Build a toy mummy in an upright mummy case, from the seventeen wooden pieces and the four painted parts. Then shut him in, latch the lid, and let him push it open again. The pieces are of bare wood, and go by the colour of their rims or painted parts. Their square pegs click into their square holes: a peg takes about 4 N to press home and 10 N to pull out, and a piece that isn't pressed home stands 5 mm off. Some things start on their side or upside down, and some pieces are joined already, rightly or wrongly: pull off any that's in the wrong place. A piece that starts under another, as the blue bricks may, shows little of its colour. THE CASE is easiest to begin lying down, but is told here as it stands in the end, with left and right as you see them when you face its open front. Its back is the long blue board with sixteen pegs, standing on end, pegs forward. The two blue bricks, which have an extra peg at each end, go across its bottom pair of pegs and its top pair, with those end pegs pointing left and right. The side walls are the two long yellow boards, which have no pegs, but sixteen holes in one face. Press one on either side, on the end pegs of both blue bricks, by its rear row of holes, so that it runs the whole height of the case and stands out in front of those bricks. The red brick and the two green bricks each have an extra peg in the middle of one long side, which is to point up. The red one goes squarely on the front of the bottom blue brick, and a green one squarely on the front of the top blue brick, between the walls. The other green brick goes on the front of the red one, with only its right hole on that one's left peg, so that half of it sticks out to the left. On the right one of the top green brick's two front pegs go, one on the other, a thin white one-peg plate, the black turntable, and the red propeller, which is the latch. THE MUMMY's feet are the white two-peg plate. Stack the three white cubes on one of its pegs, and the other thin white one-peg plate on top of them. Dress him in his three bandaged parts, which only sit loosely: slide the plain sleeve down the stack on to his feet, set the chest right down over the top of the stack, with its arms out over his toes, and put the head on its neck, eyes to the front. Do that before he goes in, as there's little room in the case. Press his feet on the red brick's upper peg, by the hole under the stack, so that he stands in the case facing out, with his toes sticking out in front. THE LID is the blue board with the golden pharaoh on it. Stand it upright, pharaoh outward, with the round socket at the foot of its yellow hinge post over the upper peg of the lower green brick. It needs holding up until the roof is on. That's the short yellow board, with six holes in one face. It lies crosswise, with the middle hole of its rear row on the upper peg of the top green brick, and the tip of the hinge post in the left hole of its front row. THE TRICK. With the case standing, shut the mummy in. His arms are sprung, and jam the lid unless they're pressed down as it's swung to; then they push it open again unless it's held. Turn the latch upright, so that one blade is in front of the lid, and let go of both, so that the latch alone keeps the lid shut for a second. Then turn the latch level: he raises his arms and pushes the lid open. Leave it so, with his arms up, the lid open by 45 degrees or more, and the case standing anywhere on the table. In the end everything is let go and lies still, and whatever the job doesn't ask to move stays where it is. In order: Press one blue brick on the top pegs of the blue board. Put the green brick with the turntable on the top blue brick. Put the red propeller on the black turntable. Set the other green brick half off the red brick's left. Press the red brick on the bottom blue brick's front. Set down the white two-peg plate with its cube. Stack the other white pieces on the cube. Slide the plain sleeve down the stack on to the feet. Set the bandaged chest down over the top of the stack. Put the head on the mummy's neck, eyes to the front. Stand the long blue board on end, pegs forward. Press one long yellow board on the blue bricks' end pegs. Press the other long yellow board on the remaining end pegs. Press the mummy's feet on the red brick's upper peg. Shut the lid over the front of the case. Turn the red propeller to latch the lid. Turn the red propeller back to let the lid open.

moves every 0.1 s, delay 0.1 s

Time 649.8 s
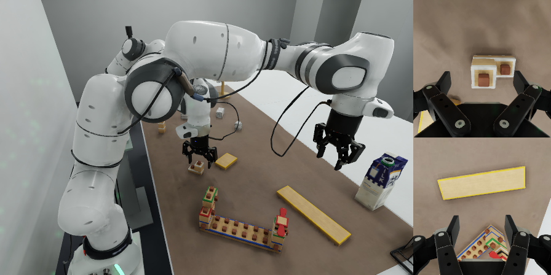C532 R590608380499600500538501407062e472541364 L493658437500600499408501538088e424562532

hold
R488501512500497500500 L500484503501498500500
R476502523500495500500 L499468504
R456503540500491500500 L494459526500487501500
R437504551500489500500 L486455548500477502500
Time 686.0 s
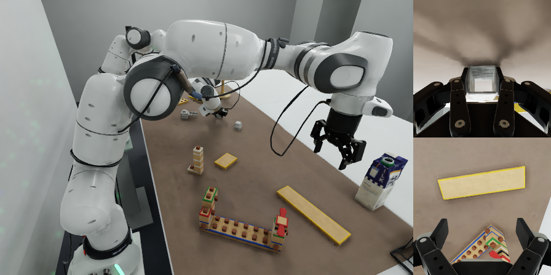C532 R590608380499600500538500407087e472541365 L521663571523571566405500532041e414551567

hold
hold
hold
hold
hold
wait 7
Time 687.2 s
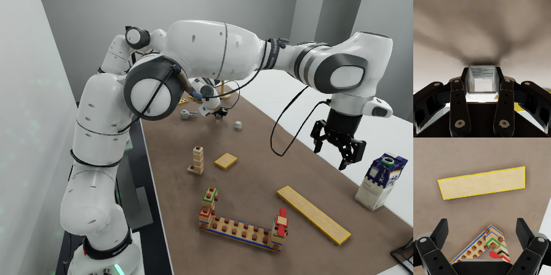C532 R590608380499600500538500407087e471541365 L521662571523571566405501532041e413550567

R491494504 L499485497
R481488509 L498468495498500501490
R466478515 L493460469490500505490
R451470519 L486457444483501509490
R446471517 L483459425478502511490
R447475513 L482463416476502511490
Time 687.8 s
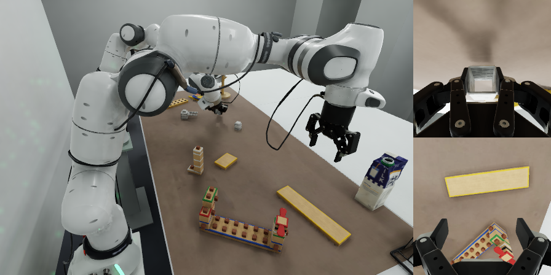C532 R586603385501600500540499408087e468539366 L518652562519579558405500531041e408545565

R459486506501503502500 L483468414474502512490
R470496501500503502500 L485471415473502513490
R479502498500503502500 L486472416472502513490
R484505497500503502500 L486471416472502514490
R486504498500503502500 L485470414471502514490
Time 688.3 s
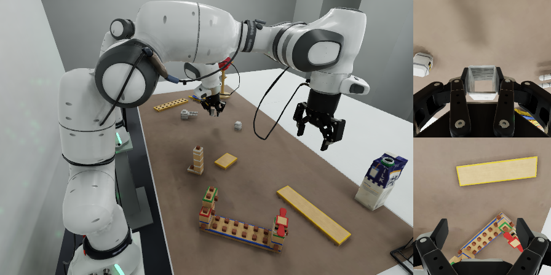C532 R577597388500600500541500409087e459534364 L510639525508596527406499533041e403540560

R487502499500503501500 L485469412470503514490
R489500499500503501500 L486469410469503514490
R491498499 L486470409468504515490
R495498500 L487470408467504515490
R498499500 L488470406466504515490
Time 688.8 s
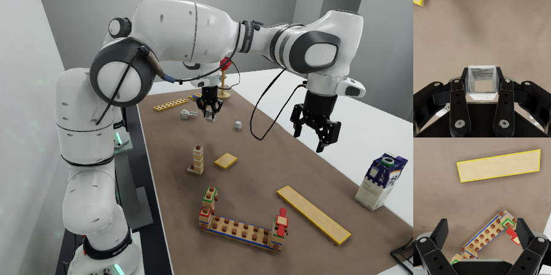C532 R574598388499600500538501408087e458533364 L503629497498600499406498534041e403541559

L488469405465504515490
R502501500 L487467405465504515490
R502501500 L488465404464504514490
R503501500 L489463404464503514490
R503501500 L490462403464503513490
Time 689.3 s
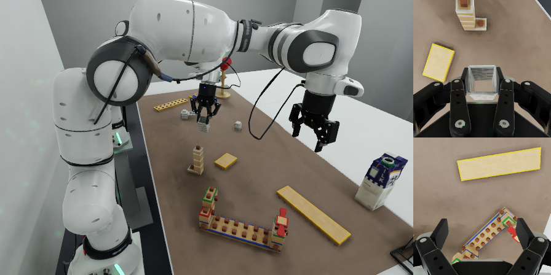C532 R573598388499600500538501408087e457533363 L494618461483591462407499537041e412547560

R503501500 L490462404464503513490
R503501500 L495479426470502511490
R503501501 L500496449477502509490
R503501501 L505500472483501508490
R503501500 L508497485487501506490
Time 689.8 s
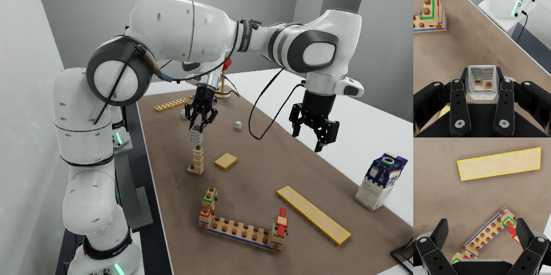C532 R573598388499600500538501408087e457533364 L489614437476578442408500539041e419554559

R503501500 L508493491489501504490
R503500501 L507492494492502503490
R502499500 L506492495492502503490
R502499500 L506492495492502503490
R502498500 L506492495493502503490
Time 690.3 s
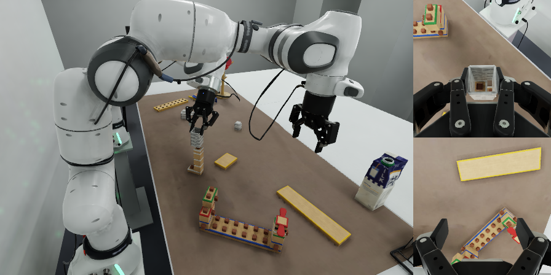C532 R573598388499600500538501408087e457533364 L490614435474574438408500539041e421557560

R502498500 L505494496495501502490
R501498500 L502495496496501502490
L499496497
L497497499
L497498500
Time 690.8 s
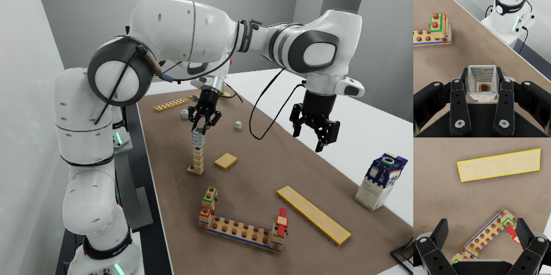C532 R574598388499600500538500408087e457533364 L492613434472569433408500540041e424560561

L498499501
hold
L500501502
L500501503
L500501503
L500501503
L500501503
L500501503
L500501503
L500501503
L500501503
L500501502
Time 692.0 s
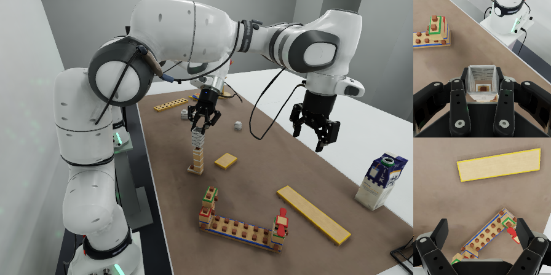C532 R574598388499600500538500408087e458533364 L491612434471569434408500540041e424560561

L500501502
hold
hold
hold
L499502499
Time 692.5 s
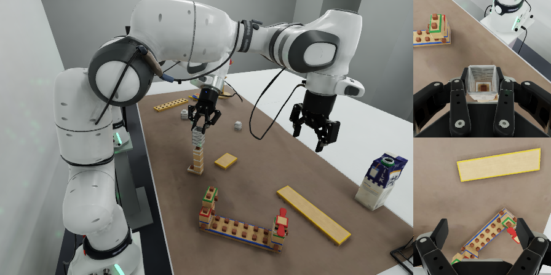C532 R574598388499600500538500408087e458533364 L491612435472570434408501540041e423560561

L499502499
hold
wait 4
L499503498
L499505497
L498508496
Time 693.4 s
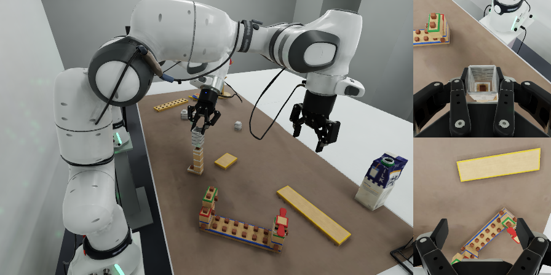C532 R574598388499600500538500408087e458533364 L491613435471570435408500540041e423560561

L499509496
L500509495
L501507495
L502506495
L502504496
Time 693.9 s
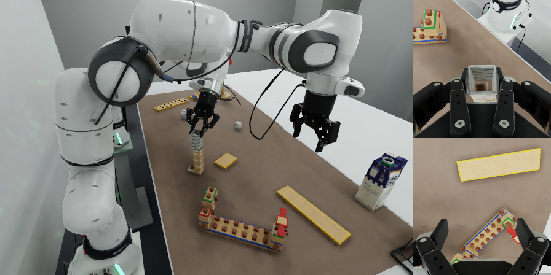C532 R574598388499600500538500408087e458533364 L489616434471570435408499540041e424560561

L502502496
L503501496
L503500496
L503500496
L502501496
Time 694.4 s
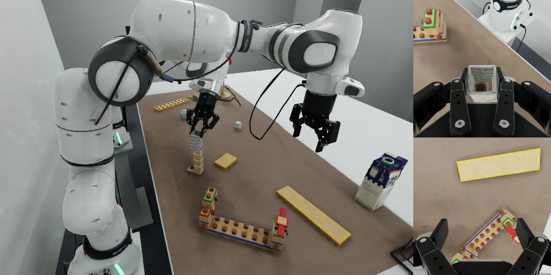C532 R574598388499600500538500408087e458533364 L490616434471570435408499540041e424560561

L501501497
L501501497
hold
hold
L501503499
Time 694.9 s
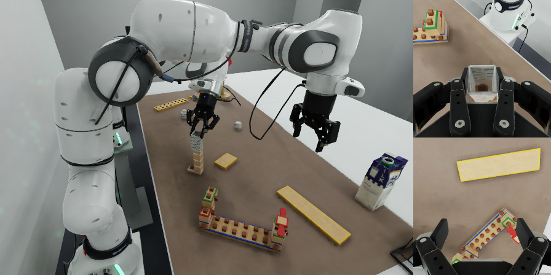C532 R574598388499600500538500408087e458533364 L490617433472570435408500540041e424560561

L501506499
L501508498
L501509498
L500507498
L499506498
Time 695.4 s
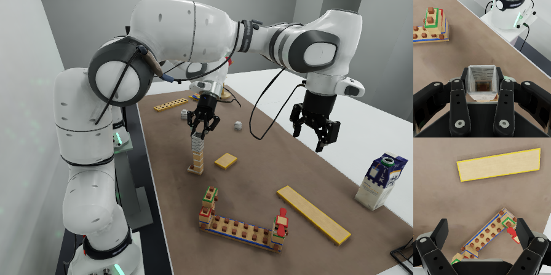C532 R574598388499600500538500408087e458533364 L491619433473571435408501539041e424560560

L499504498
L499502498
L499502498
L499501498
L499501498
hold
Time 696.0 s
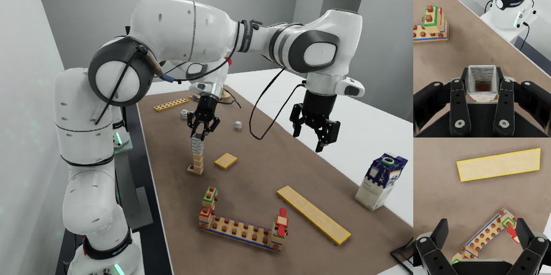C532 R574598388499600500538500408087e458533364 L490620433472570435408500540041e424561560

hold
hold
hold
hold
hold
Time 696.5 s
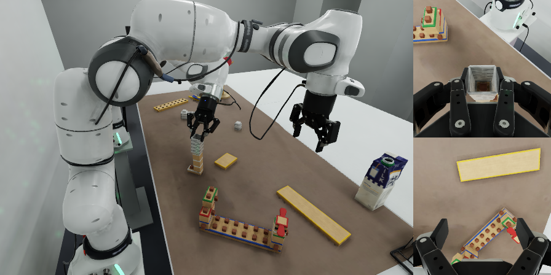C532 R574598388499600500538500408087e458533364 L490620433471569434408500540041e425561560

L501499502
L502500502
L502500502
L502500502
L502500502
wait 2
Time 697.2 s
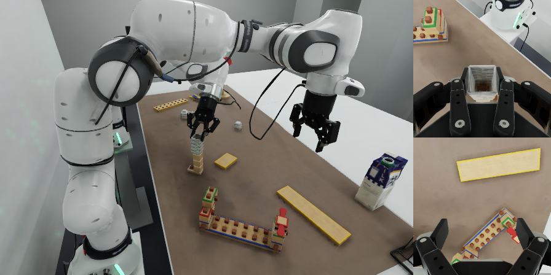C532 R574598388499600500538500408087e458533364 L490620433472570434408500540041e425561561

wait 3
L499503500
L499506500
L499509500
L499511500
L499513500
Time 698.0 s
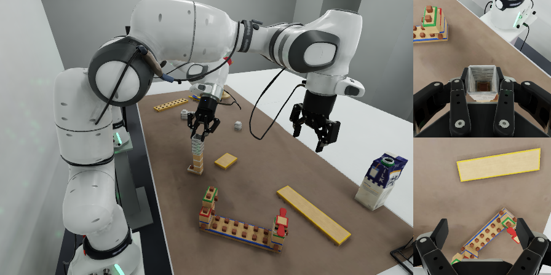C532 R574598388499600500538500408087e458533364 L490620433472570434408500540041e425562561

L499514499
L499515499
L499513499
L499514499
L499515499
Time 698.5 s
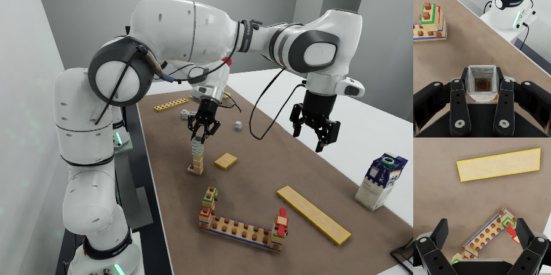C532 R574598388499600500538500408087e458533364 L491623433471569434408499540041e426564561

L499517499
L499518499
L499518499
L499519499
L498520499
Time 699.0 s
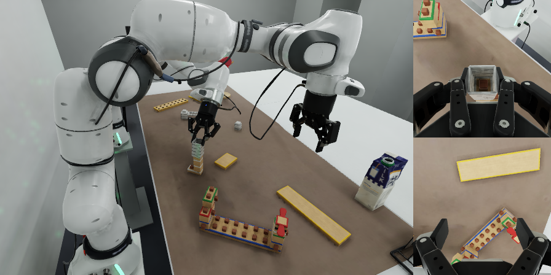C532 R574598388499600500538500408087e458533364 L491626433471569433408499539041e427565562

L498518499
L498518499
L498519499
L498520499
L498520499
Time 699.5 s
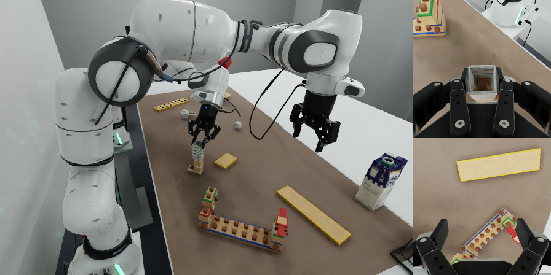C532 R574598388499600500538500408087e458533364 L491629433471569433408499539041e427566562

L498520500
L498520500
L498520500
L498517500
L498517500
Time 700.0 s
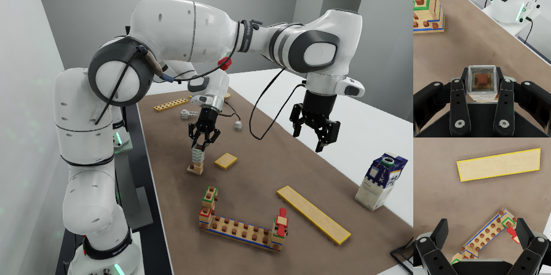C532 R574598388499600500538500408087e458533364 L491633433471569433408499539041e428567562

L498517500
L498518500
L498519500
L498519500
L499518500
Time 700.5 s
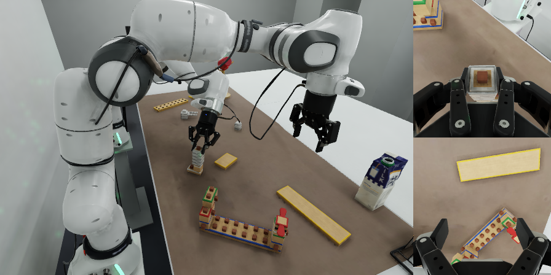C532 R574598388499600500538500408087e458533364 L491636433471569434408499540041e429568562

L499518500
L499515500
L499515500
L499516500
L499517500
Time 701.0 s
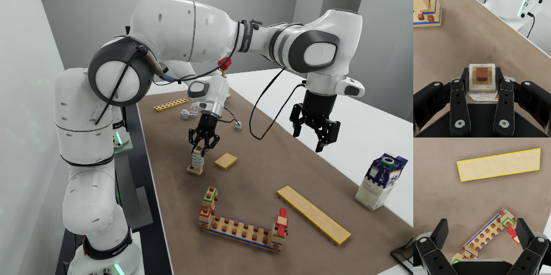C532 R574598388499600500538500408087e458533364 L491639433471569434408499540041e430569561

L499518500
L499518500
L500517501
L500517501
L500514501
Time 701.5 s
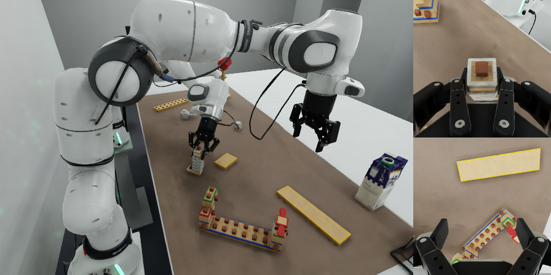C532 R574598388499600500538500408087e458533364 L490643433470569434408499540041e430571561

L500511501
L500509501
L500508501
L500506501
L500504502
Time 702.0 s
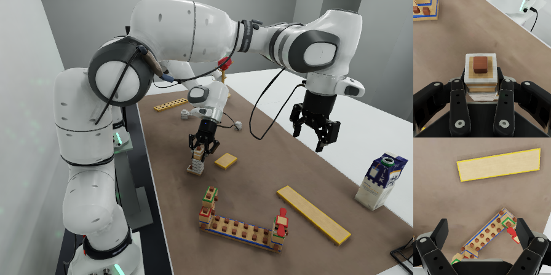C532 R574598388499600500538500408087e457533364 L490645432471569433408500540041e431572561

L500502502
L500500500500500500490
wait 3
L500500500500500500529
L500500500500500500529
L500500500500500500529
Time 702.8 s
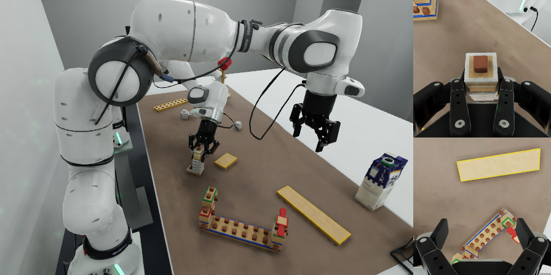C532 R574598388499600500538500408087e457533364 L490646432471569433408500540048e431572561

L500500500500500500521
L500498500500500501509
L500497501
L500497501
L500497501
L500497501
L500497501
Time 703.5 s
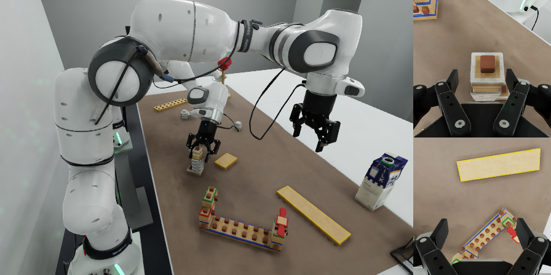C532 R574598388499600500538500408087e457533364 L490646432471569433408500540070e431572561

L500498501
L500498502
L503484509
L506470516
L506459535504497503500
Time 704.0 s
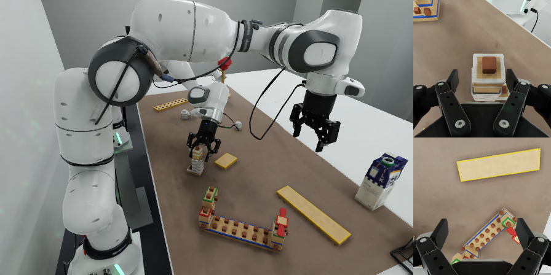C532 R574598388499600500538500408087e457533364 L492643433471568433408499540070e429569562

L503453551508494507500
L495467566514489513500
L488482573519485518500
L482495574522482521500
L477503572524480522500
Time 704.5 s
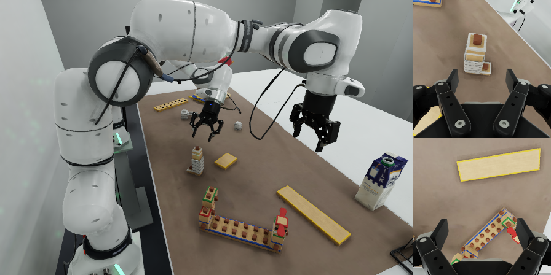C532 R574598388499600500538500408087e457533364 L493631452468572438406484530070e423560566

L476507572525479521500
L476507573526478520500
L477506574527477519500
L477506576527477518500
L477506576528476516500
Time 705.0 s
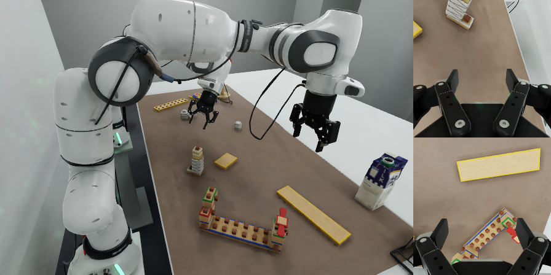C532 R574598388499600500538500408087e457533364 L487630482461579452412453494070e411549569

L477507575528476516500
L476507575529476515500
L476508574529476514500
L476508574529476513500
L476509575530476512500
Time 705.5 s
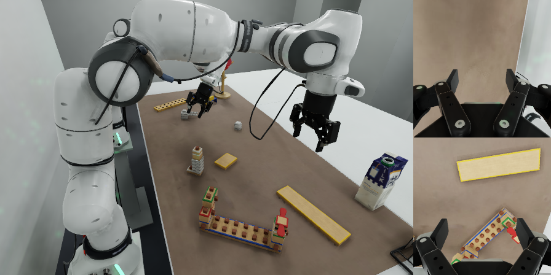C532 R574598388499600500538500408087e457533364 L482630506458584465427446458070e402541567

L475511576530476511500
L475513578531476511500
L475516581533476510500
L475519581534477509500
L475524581534477508500
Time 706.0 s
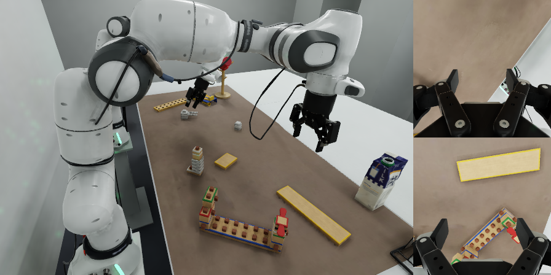C532 R574598388499600500538500408087e457533364 L477630533455587479453457423070e395536563

L475528580534477507500
L474540579533477506500
L475550577532478505500
L480553562527483503500
L483551548522488503500
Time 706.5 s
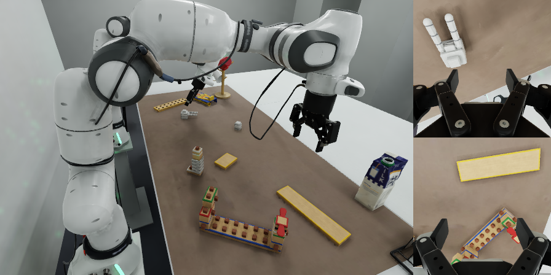C532 R574598388499600500538500408087e457533364 L471639560452588495483485403070e392535563

L489538528515494502500
L494528515510498502500
L498521507508500501500
L499519506507501501500
L499518506506501501500
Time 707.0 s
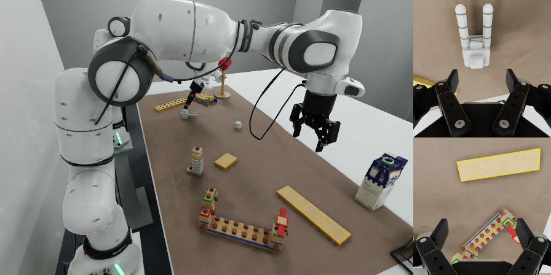C532 R574598388499600500538500408087e457533364 L468645568452587500492496400070e393536564

L498518506506501501500
L498517505505501501500
L499513504503501501500
L500507503
L501501502
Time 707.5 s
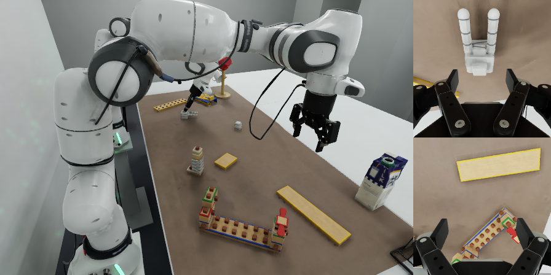C532 R574598388499600500538500408087e457533364 L467651570450587505491501400070e394537565

L501498502
L502496501
L502496501
L502496501
L501496501
L500497500
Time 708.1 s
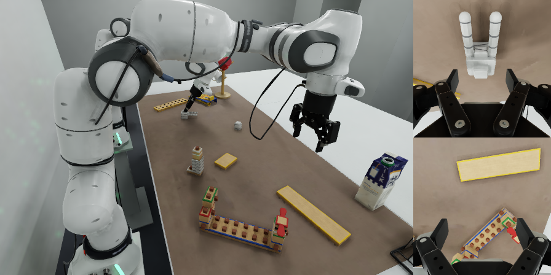C532 R574598388499600500538500408087e457533364 L468651570451587505491501400070e395537566

L499498500
L498498500
L498498500
L498498500
L498498500
L498498500
L498498500
L498498500
L498499500
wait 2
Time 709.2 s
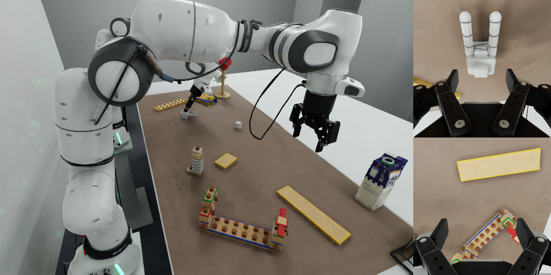C532 R574598388499600500538500408087e457533364 L468650570451587505491501400070e395537566

hold
L497506500
L495512500
L493516500500499500500
L493519500
L495520500
L497520500
L498520501500498498500
L498520501
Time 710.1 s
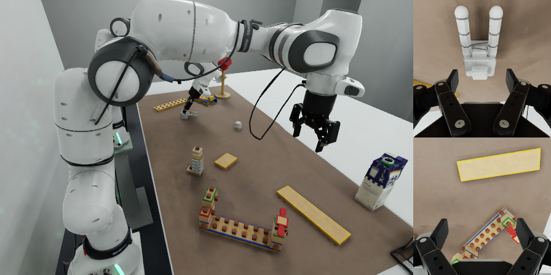C532 R574598388499600500538501408087e457533364 L465653570449586505492501400070e394537566

L498520501
L499517501
L501514501
L502512501
L503511501
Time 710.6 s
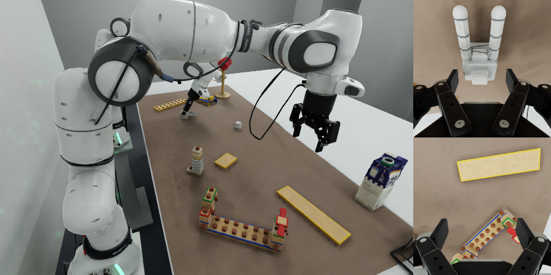C532 R574598388499600500538501408087e457533364 L464656570450586504492500400070e394537566

L503511501
L503511501
L502510500
L501508500
L501505499
L502503498
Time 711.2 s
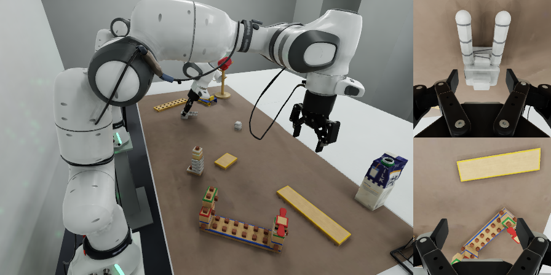C532 R574598388499600500538501408087e457533364 L464658570451587504493501400070e394537567

L502501498
L502500499
hold
L502499501
L502499501
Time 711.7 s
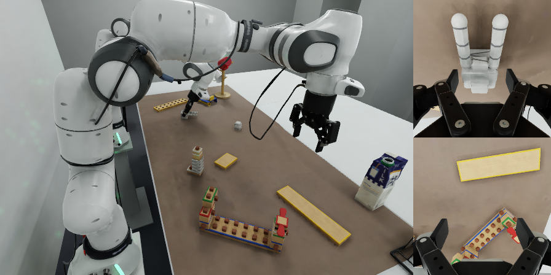C532 R574598388499600500538501408087e457533364 L464659570451587504493501400070e395537567

L502499501
L502499500
hold
hold
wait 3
L499499500500500501460
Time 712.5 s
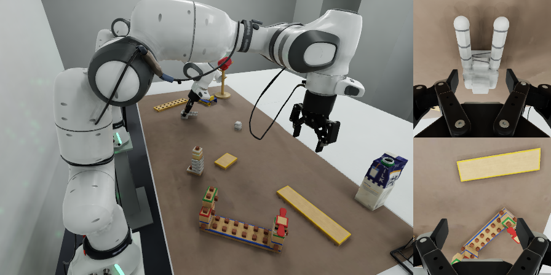C532 R574598388499600500538501408087e457533364 L465659570451587504493501400070e395538567

L499499500500500501460
L499499500500500501460
L498499500500500501460
L498499500500500501460
L498499500500500501460
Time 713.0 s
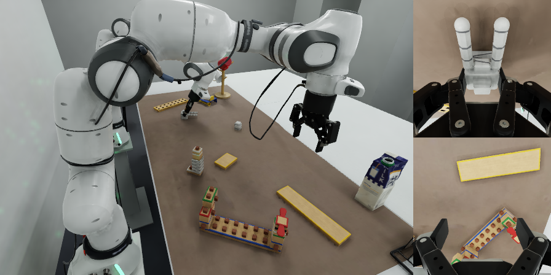C532 R574598388499600500538501408087e457533364 L465659570451587504493501400045e395538567

L499499500500500500460
hold
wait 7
L500483498499501500490
L500468496499503499490
L503463482493512497490
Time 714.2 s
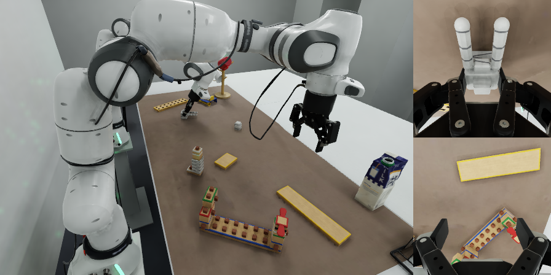C532 R574598388499600500538501408087e457533364 L465657570450587504493501400045e394537566

L504463467487521494490
L503469455483526492490
L501476452482529491490
L499482452482530490490
L499488454482531489490
